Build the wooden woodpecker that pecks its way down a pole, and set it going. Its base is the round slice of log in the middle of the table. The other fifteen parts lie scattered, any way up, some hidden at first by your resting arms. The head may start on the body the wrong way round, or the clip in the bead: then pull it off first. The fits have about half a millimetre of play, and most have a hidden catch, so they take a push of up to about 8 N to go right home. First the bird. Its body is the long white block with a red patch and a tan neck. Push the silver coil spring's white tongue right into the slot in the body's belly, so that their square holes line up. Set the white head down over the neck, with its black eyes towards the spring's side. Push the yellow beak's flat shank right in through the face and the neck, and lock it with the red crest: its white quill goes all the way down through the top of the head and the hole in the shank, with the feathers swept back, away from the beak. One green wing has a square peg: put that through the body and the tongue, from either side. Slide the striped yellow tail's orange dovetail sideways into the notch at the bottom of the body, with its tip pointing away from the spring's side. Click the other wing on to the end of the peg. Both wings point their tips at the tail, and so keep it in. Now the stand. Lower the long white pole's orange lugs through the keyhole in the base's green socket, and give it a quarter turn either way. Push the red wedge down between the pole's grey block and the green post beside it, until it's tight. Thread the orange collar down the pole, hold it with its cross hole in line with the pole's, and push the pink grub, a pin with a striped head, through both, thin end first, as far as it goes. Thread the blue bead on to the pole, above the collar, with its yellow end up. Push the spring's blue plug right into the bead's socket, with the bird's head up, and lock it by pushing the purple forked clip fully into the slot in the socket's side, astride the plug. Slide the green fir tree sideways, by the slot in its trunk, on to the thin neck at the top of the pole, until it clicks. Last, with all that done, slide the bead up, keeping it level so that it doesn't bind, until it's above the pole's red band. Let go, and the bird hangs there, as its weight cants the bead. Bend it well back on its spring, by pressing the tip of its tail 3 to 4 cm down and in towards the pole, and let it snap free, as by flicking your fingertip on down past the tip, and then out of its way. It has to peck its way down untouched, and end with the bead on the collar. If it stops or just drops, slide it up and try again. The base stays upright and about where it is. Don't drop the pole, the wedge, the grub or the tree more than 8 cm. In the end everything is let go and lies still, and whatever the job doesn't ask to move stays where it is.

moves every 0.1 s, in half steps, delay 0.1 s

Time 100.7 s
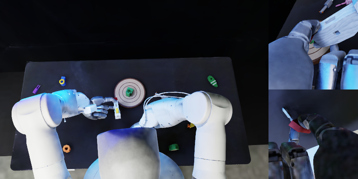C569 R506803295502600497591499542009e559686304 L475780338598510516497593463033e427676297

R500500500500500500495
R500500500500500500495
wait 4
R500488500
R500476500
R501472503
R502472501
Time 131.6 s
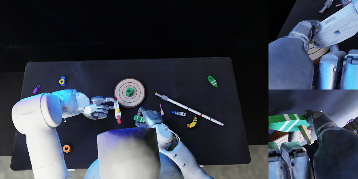C569 R504799324453587516469501405027e583761232 L476780338598510516497593463033e427676297

hold
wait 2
R500506500
R500510500
R498510499
R498508499e484506486
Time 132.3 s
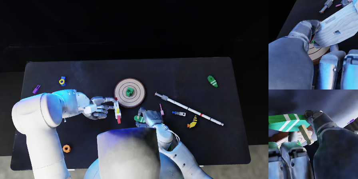C569 R504800324453587516469501405027e583761232 L476780338598510516497593463033e427676297

R498508499e481508485
R498508499
R498508499
R498506499
R498506499
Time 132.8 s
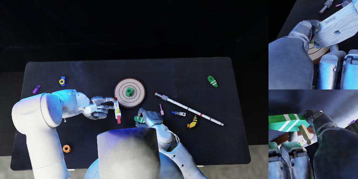C569 R504802324453587516469501405027e581762230 L476780338598510516497593463033e427676297

R500508500
R498508499
R498506499
R498506499
R498508499
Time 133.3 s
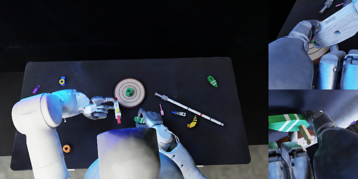C569 R504804324453587516469501405027e580762230 L476780338598510516497593463033e427676297

R498506499
hold
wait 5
R500502500
R500504500
R500504500
